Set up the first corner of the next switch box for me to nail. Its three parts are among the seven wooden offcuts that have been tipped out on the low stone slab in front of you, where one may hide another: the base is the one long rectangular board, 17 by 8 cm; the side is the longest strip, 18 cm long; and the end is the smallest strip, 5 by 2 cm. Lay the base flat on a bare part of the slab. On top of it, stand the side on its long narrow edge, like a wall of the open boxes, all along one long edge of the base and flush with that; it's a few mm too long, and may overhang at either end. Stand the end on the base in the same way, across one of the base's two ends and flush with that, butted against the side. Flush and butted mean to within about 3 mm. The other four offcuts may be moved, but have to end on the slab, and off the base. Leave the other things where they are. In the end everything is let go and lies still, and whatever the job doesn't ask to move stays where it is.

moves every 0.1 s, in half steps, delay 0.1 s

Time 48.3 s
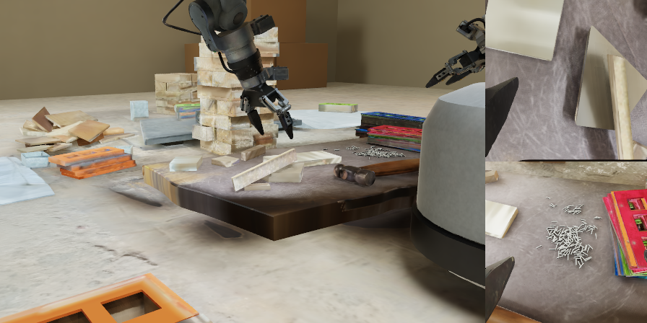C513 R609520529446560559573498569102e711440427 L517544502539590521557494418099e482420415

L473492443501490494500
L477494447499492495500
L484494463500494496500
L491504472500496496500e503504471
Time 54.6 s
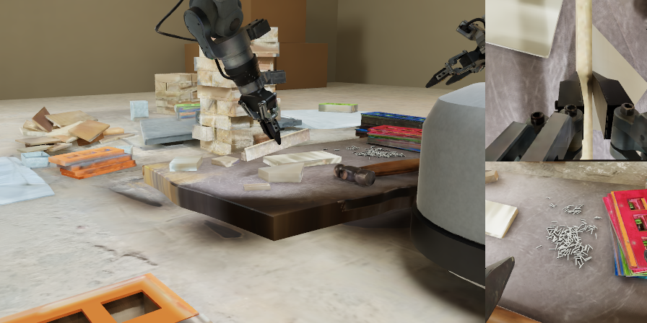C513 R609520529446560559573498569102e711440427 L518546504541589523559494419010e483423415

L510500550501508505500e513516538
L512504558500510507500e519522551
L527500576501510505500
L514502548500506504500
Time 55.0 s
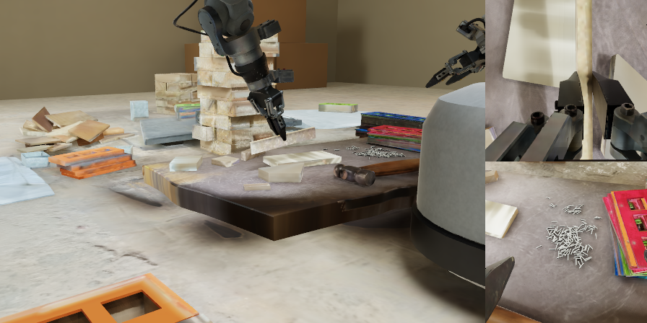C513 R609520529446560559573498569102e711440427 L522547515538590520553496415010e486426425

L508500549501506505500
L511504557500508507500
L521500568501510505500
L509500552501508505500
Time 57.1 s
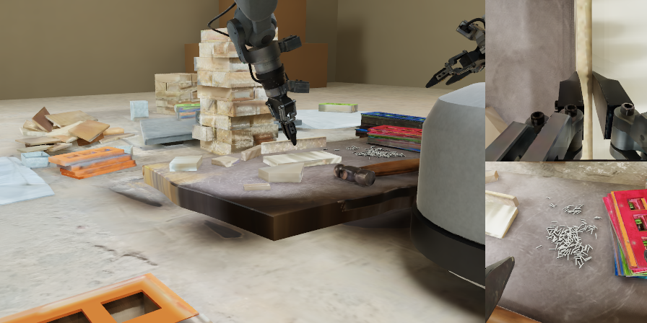C513 R609520529446560559573498569102e711440427 L530554538532594515540502408010e500432451

L497510501
L496510500
L497506501
L500504500
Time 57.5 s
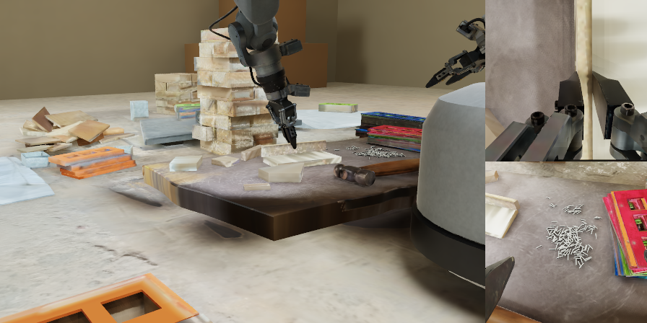C513 R609520529446560559573498569102e711440427 L530556538531594515540501408010e501433452

hold
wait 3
L500500504
L500500504
hold
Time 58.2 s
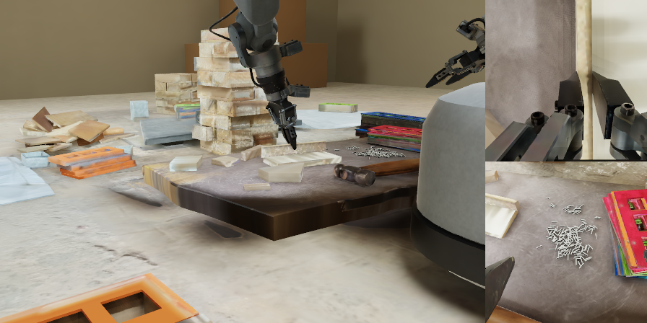C513 R609520529446560559573498569102e711440427 L530556538531594515540502408010e502433452

hold
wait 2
L499500502500500500531
L499500502500500500531
L500500500500500500523
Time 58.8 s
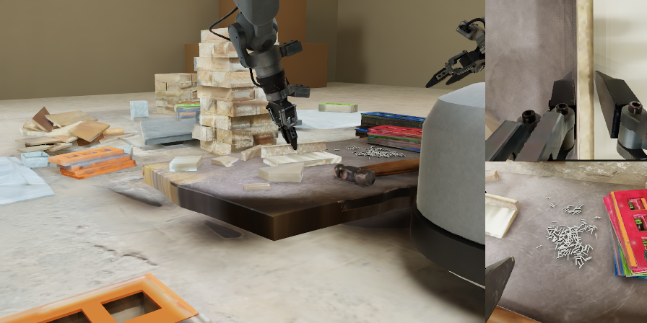C513 R609520529446560559573498569102e711440427 L530557538531594515540502408026e502433453

L501500498500500500507
hold
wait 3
L497482498
L495464497
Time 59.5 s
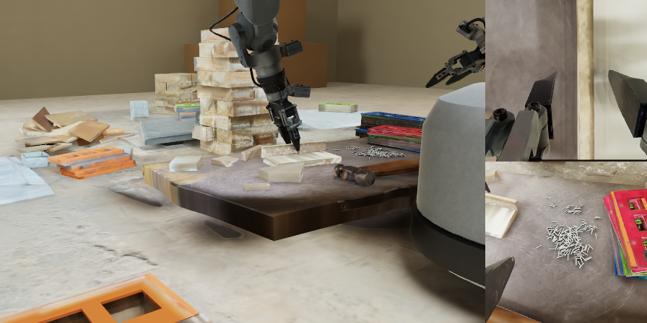C513 R609520529446560559573498569102e711440427 L530556538531594515540502408040e502433453

L485448475501506503500
L481444449500512504500
L481466433497512505500
L488486433498510503500
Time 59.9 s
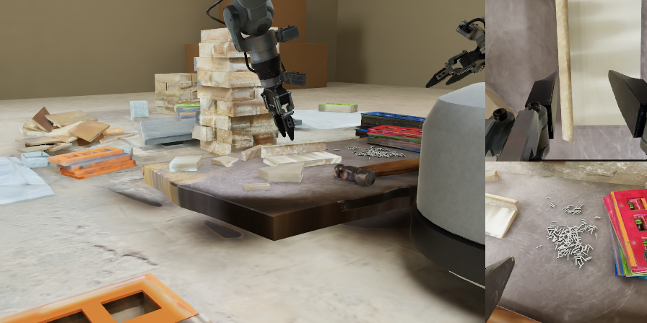C513 R609520529446560559573498569102e711440427 L525548530529595513536502407040e493427445

L489494436498508503500
L483496437500508504500
L483494437500510504500e476490449
L483496437498508503500e481492449
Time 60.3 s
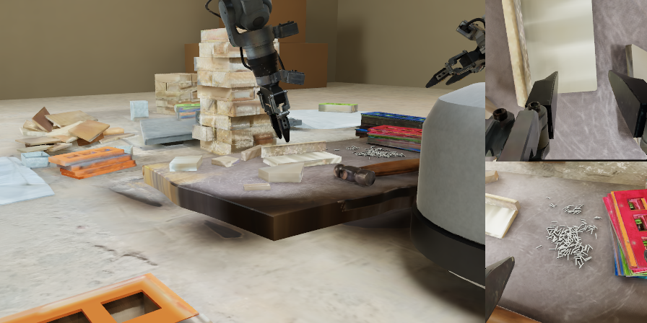C513 R609520529446560559573498569102e711440427 L521547517526596510530502405040e487423436

L489498436499508502500
L488498433498508503500
L485500434498508503500
L484498440498508503500
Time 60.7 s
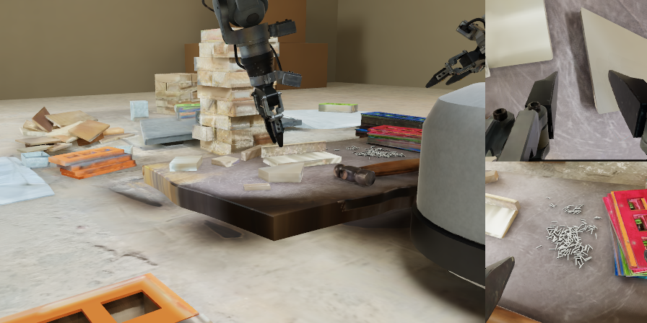C513 R609520529446560559573498569102e711440427 L517547502524597507525501403040e484420425

L481496438498508503500
L482496439500508504500
L482498436500508504500
L485500438499508502500
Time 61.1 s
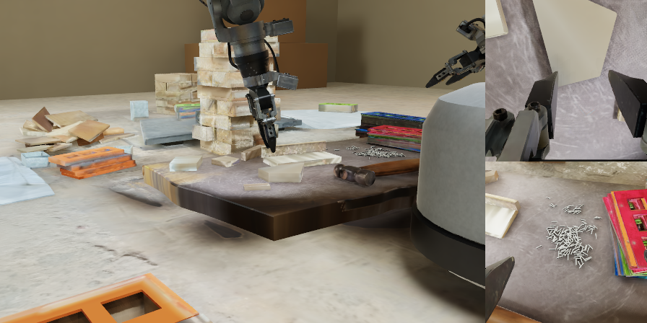C513 R609520529446560559573498569102e711440427 L513547489520598505519501402040e481417416

L485500447499506502500e496494456
L490498466e498498468
L500510477499504502500
L500520484499506502500
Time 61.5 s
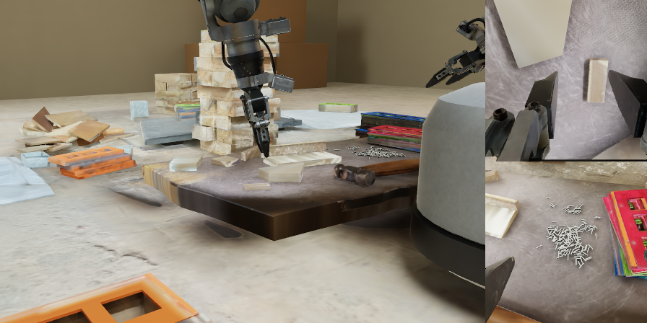C513 R609520529446560559573498569102e711440427 L509548480519598504516501401040e480415409

L501524482
L496520486499502502500
L495516488
L498514492499502502500
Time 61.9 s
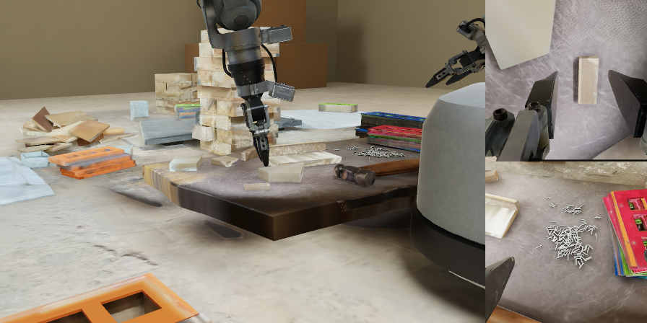C513 R609520529446560559573498569102e711440427 L509551476518598503513501401040e480416409

L498514492
L499514495
L498514492499502502500
L499508495
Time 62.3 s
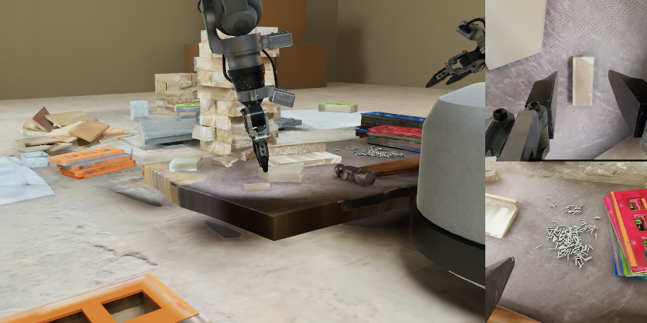C513 R609520529446560559573498569102e711440427 L509554475517599502512500401040e481417409

hold
hold
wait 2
L499514502
L499524502
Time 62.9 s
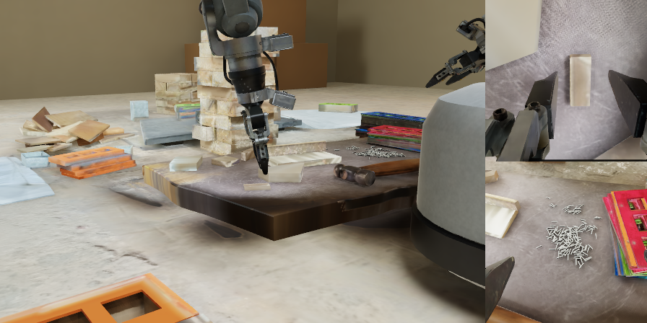C513 R609520529446560559573498569102e711440427 L509555475516599502512500401040e481418409

L501526498
L499520497
L500516500
L500516500
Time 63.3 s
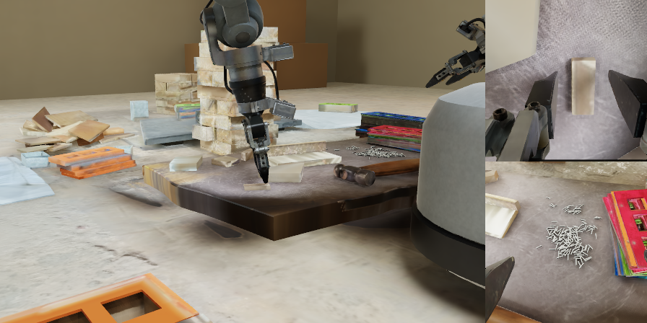C513 R609520529446560559573498569102e711440427 L509559475516599502512500401040e482420411

L501516498
L499516497
L498512499500502500500
L500506500
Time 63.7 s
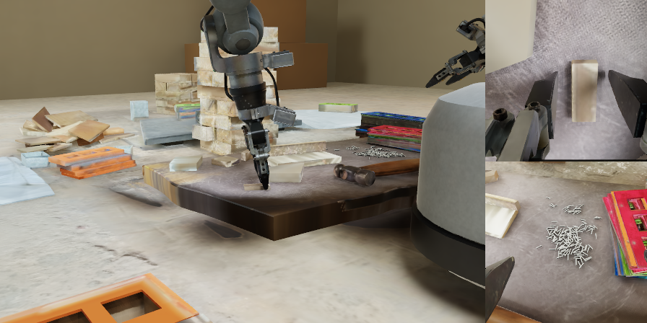C513 R609520529446560559573498569102e711440427 L509562475516599502511500401040e482422412

hold
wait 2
L500500500501500498494
L500500500500500500494
L498500499500500500487
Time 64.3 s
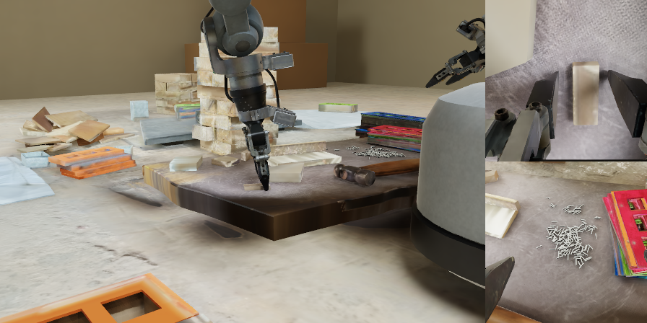C513 R609520529446560559573498569102e711440427 L509563475517599502511500401038e482422413

L500498500500500500487
L500500500500500500487
L500500500500500500487
L500498500500500500487
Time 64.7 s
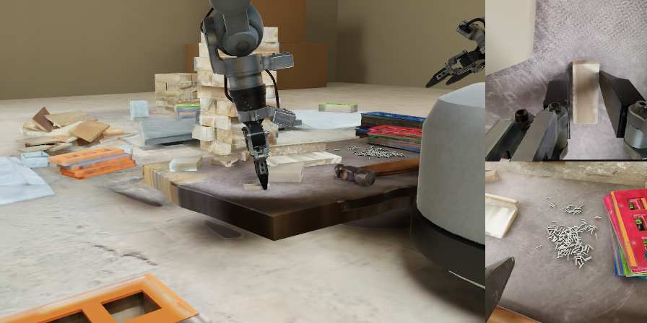C513 R609520529446560559573498569102e711440427 L509563475517599502511500401021e482422413

L500500500500500500489
L500500500500500500494
L500500500500500500494
L500486500500500500494
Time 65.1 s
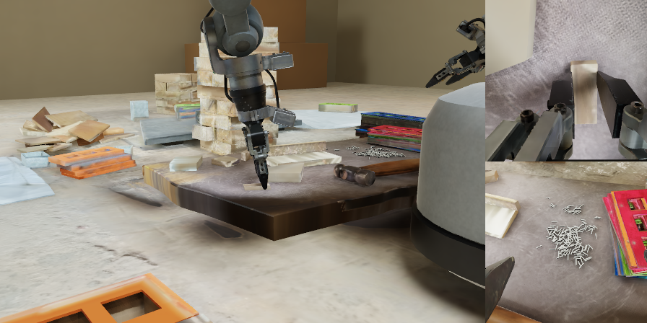C513 R609520529446560559573498569102e711440427 L509563475517599502511500401019e482422412

L500472500500500500504
L504450514
L510438527
L511458525
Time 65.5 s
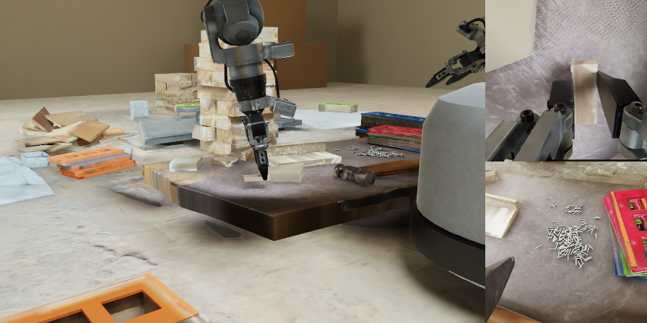C513 R609520529446560559573498569102e711440427 L509558474516599501511499401019e481419411

L506484510
hold
hold
hold
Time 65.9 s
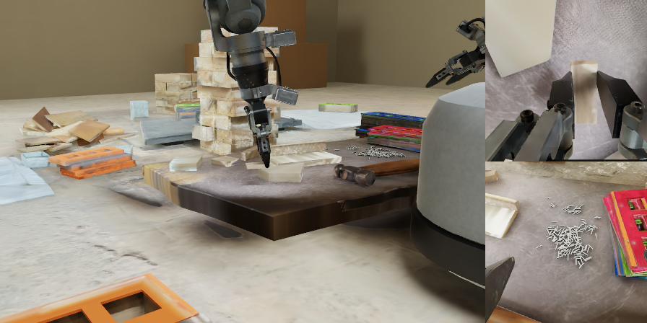C513 R609520529446560559573498569102e711440427 L510553477517599502511501401019e481417411

hold
R475502495488504493460 L512494516495486493500
R452504491477510484460 L525488533489474482500
R424488495477512489460 L523484548490470481500
R418488494476514490460e487580634 L519488543491470483500
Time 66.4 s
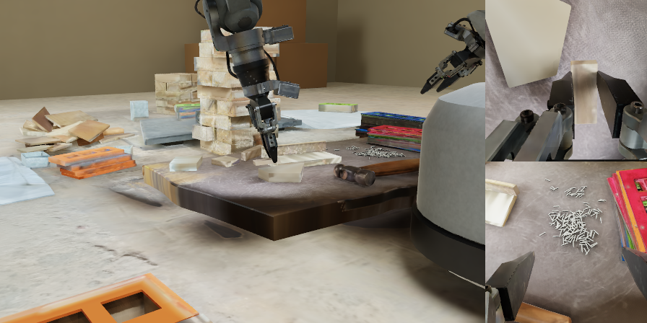C513 R604522527455572553576500565067e706448430 L515550481525597500523494403019e481419413

R419492492476516493469e523570726 L521490540488470484500
R422500487475512488482e495566738 L523488539489470482500
R445504484481506489495e479544664 L510494527494482490500
R443502490484506495500e449542584 L507496523493484492500
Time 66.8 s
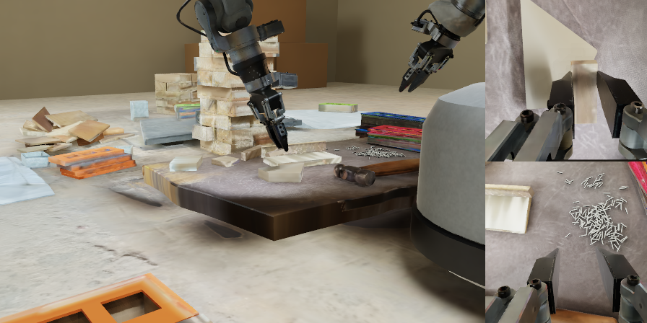C513 R591521525462580546583507555031e703460454 L520548488537593499540483410019e483422418

R432502493483514506500 L521492528492478486500
R444500493485512505500 L514492527494482490500
R450502494485512510500e462520526 L514494527493478489500
R439502494484516519500e468516527 L524488537489472482500
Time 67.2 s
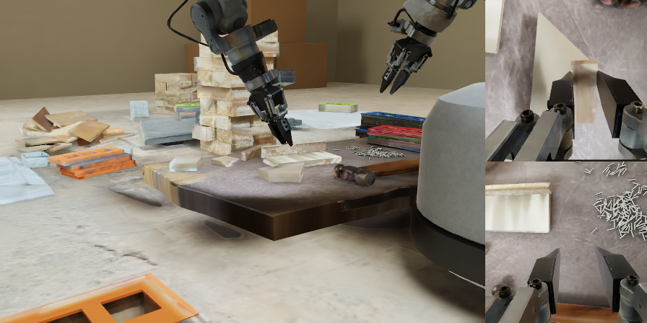C513 R578522522465586537587516546030e690469464 L523546494545589500551474418019e484424421

R435504492484514523500 L527488541489470482500
R435506488485514526500 L522488541489470482500e516532509
R446510497487514527500e500500523 L523488539489470482500e517532507
R451514497487510527500e513494533 L526488543489468482500
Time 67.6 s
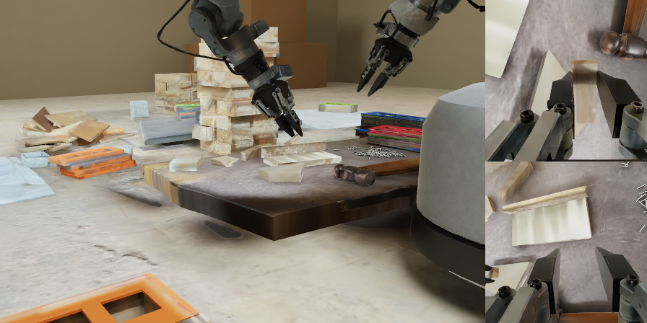C513 R565522520453582532587537534030e685471466 L529542501557582504563460433019e487429423

R457518503488508525500 L527488541489470482500
R453518498486508529500 L525490540489470482500
R478514501491506516500 L522490541488468481500
R502512501 L524490542488468481500
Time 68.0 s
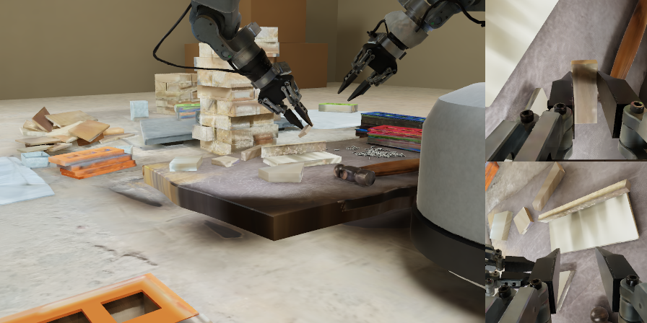C513 R555524520439574528579556525030e686471468 L535539510566574512569446452019e490434425

Re506498510 L525490540489470482500
Re506498513 L526490538489470482500
L525490540489470482500e507510504
L528488539490470481500e506508506
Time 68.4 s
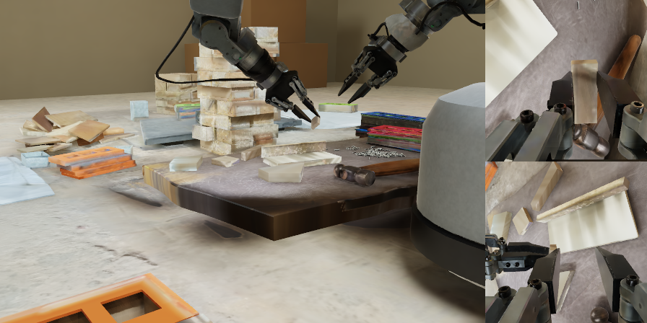C513 R555525520439574528579556524030e687470469 L541535518572565522569433474019e492438425

L523492532490474485500
L521494528491478488500
L521494524493482489500
L514494515497490494500e494488510
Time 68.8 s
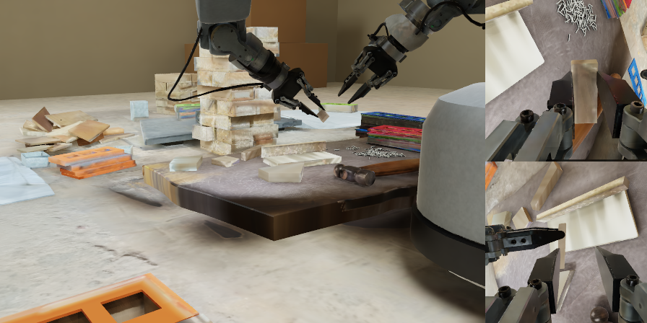C513 R555525520439574528579556524030e687470469 L544533525574560531565425490019e494440425

L510496511499492495500e490480513
L506500510496492495500
L506500510496492495500
L507498511498492496500
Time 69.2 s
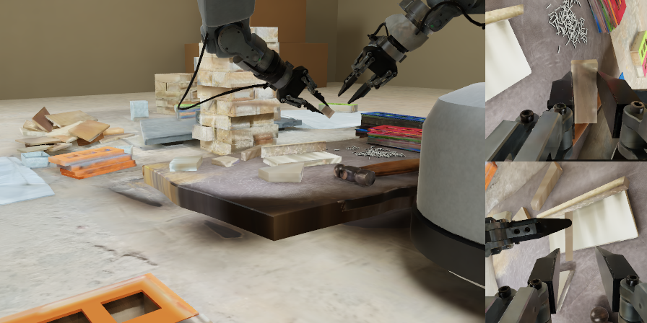C513 R555525520439574528579556524030e687470469 L547532528575556535561421497019e493439426

L510498511496492495500e494486510
L513496510496492495500e491480516
L503502506498494499500
L504500505
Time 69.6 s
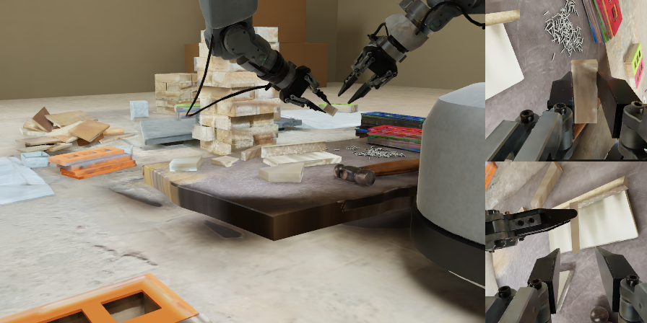C513 R555525520439574528579556524030e687470470 L549531530575554539557418503019e492437427

Le496492507
Le496492507
hold
hold
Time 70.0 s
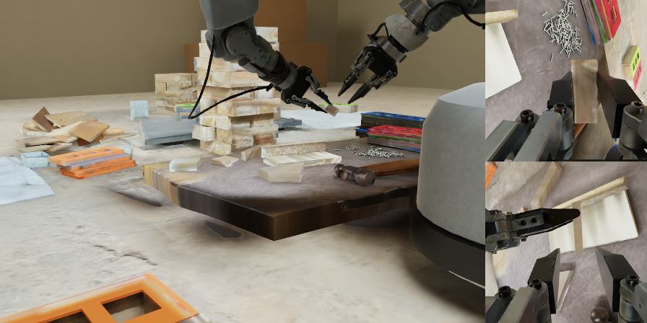C513 R555525520439574528579556524030e687470470 L550531530575554539557418504019e492436428

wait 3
R491512504
R484520507
R483520506
R485516505
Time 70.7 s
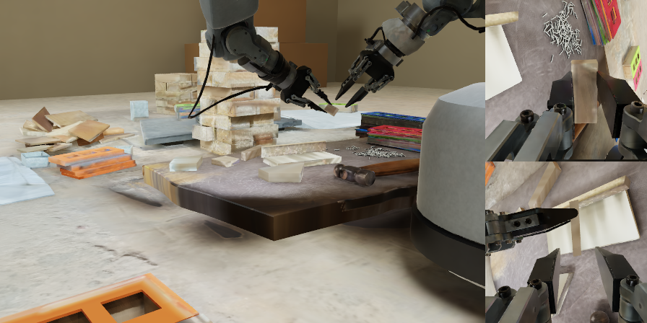C513 R554527521439574527579556523030e686471470 L549531530575554539557418504019e492436428

R488514505
R491512504
R491510504
R489510503500498500500e494500518
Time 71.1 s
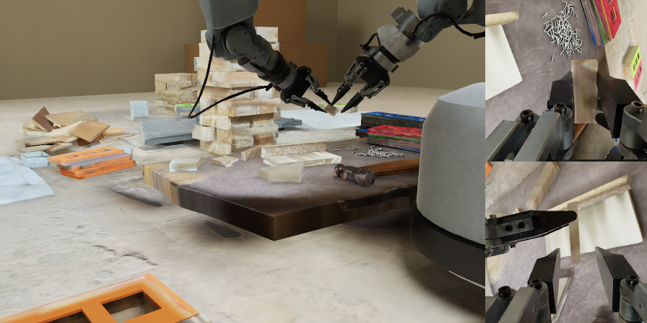C513 R552531522439575527579556523030e683472471 L549531530575554539557418504019e492436428

R489508503e495500520
R494504503
hold
hold
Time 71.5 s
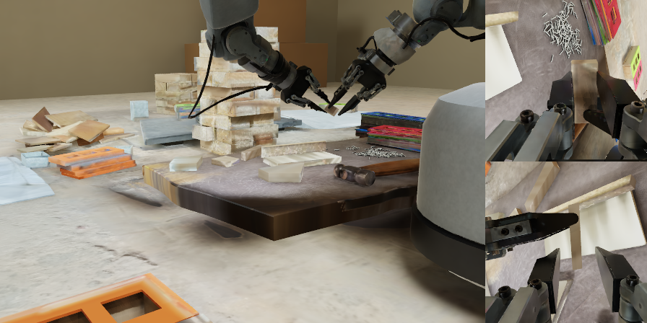C513 R550532523439575527579556524030e682472474 L549531530575554539557418504019e492436428

hold
R498500499499500502494
R498500499499500502494
R500500500500500500487
R502500501500500500487
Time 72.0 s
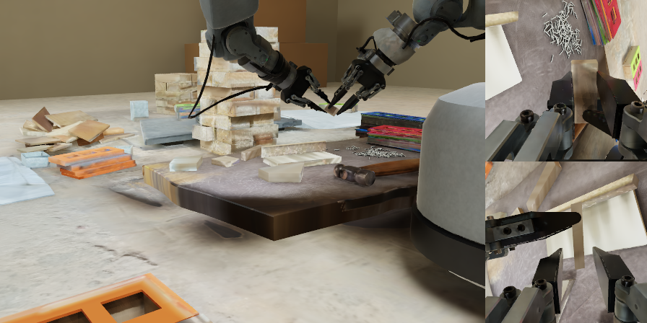C513 R550532523439574527579556524024e682472474 L549531530575554539557418504019e492436428

R502500501500500500488
R500500500500500500490
R500500500500500500492
R500500500500500500494
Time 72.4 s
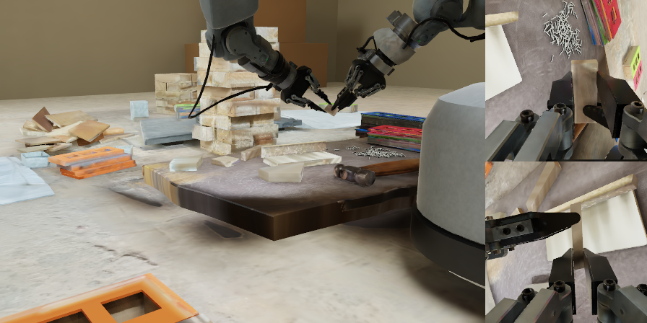C513 R550532523439574527579556524008e682472474 L549531530575554539557418504019e492436428

R500500500500500500495
R500500500500500500495
R500500500500500500495
R500500500500500500504
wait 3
L500500500500500500516
L500500500500500500516
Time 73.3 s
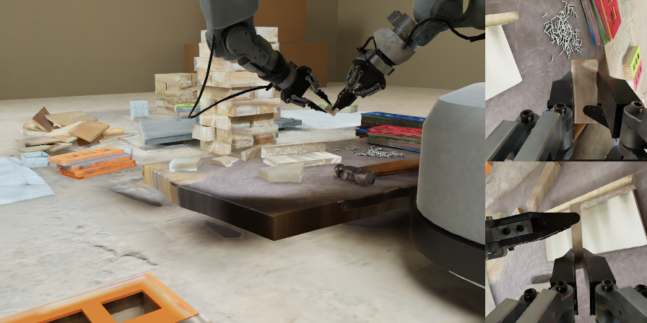C513 R550532523439574527579556524007e682472474 L549531531575554539557418504020e492436428

L500500500500500500512
hold
hold
hold
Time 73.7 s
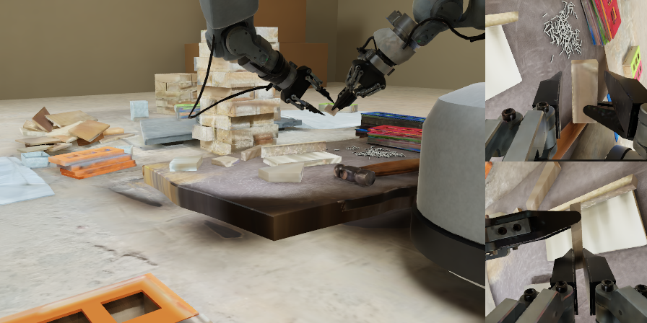C513 R550532523439574527579556524007e682472474 L549531531575554539557418504033e492436427

hold
L484488491
L468476484
R502514508503496488500 L455466469
R507530516505492475500 L457464459e467448474
R501520514504494481500 L474474469e473452491
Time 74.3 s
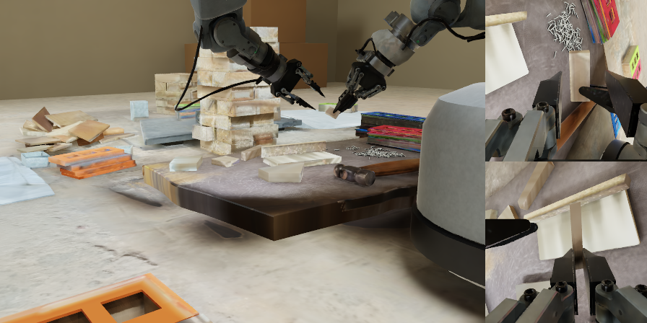C513 R551535524443578526582551526007e680473475 L542526526574554540557418504033e488432423

R501522514504494481500 L478478462
R504532516506492474500e463502552 L479470448
R499522513505496480500e472498556 L478478459
R501522514505494480500 L484476460e483462478
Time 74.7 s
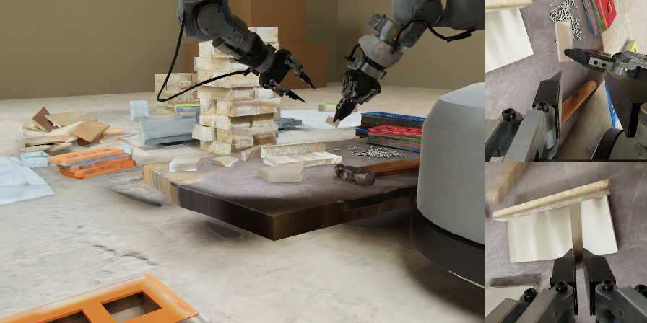C513 R552540527455585527588536531007e673474482 L536522518574554540558419504033e484424418

R505530515505492475500 L484472451e480454475
R500524512504494481500 L477480456
R502528513506494478500e463492552 L493490480
R507534516506492474500e457488563 L507494495
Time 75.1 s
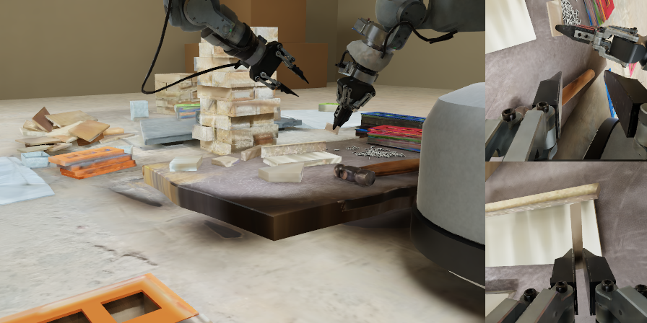C513 R553545529467590528591522536007e666474488 L532518511574554540558418504033e481417413

R502522517507494481500 L506496497e495482516
R500520512503496483500 L504498498e495476520
R500522504503494483500e464490537 L502498497
R499520509504496486500e468484546 L504498498
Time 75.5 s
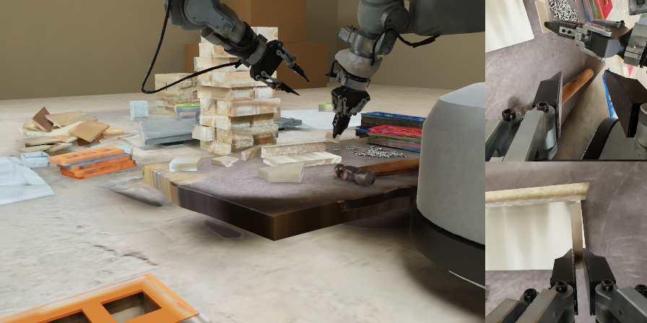C513 R553550531479593529591508540007e659473496 L532517511574554540558418504033e480414415

R503516511505496487500 L504500498
R502512508504496489500 Le496480519
R498512503501498494500 Le496476523
R500514504e494486531
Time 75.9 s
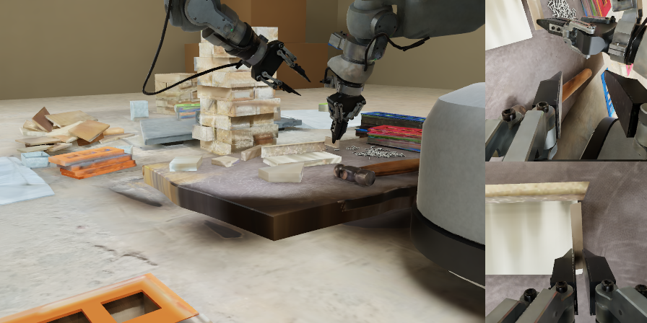C513 R554553532486594531591499542007e654471502 L532518510574554540557418504033e480413416

R500514504e497484537
R499506509
R498502503
Le498486515
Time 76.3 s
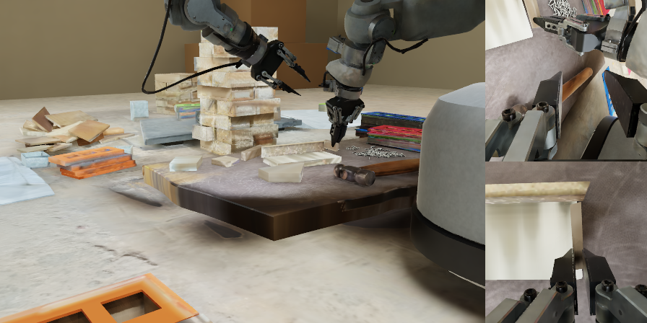C513 R553555533487594531591499542007e653469506 L532518510574554539557418504033e480412417

Le499488513
hold
hold
hold
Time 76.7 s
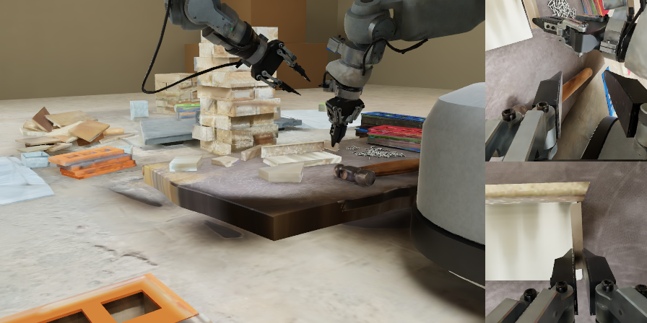C513 R553555533487594531591499542007e653469506 L532517511574554539557418504033e479411419

R500506500
R499512502499500502500
R499510502
R501506503
R500508504e498490520
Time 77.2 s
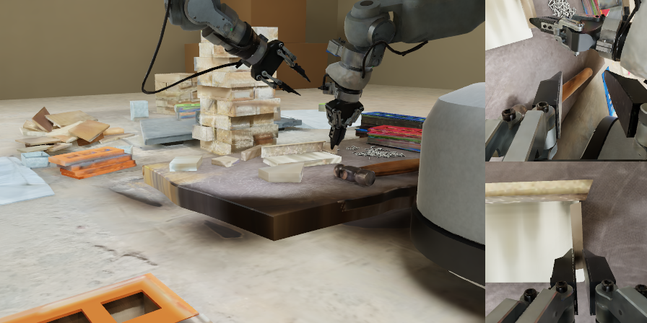C513 R553557533486594530591500542007e652469506 L532517510574554539557418504033e479410419

R498506508e496488523
R499504513
R500502507
hold
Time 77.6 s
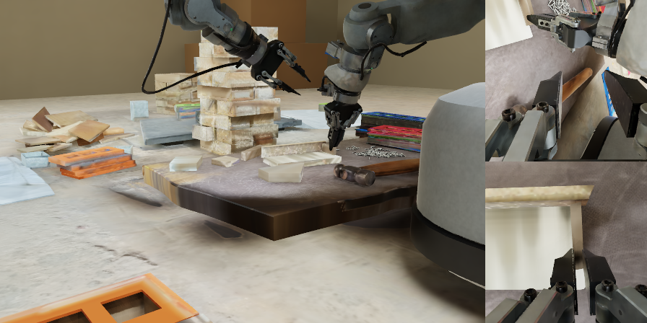C513 R552558534486594531591500542007e652467509 L532517510574554539557418504033e479410419

hold
hold
R500500500500500500514
R500500500500500500514
R500500500500500500511
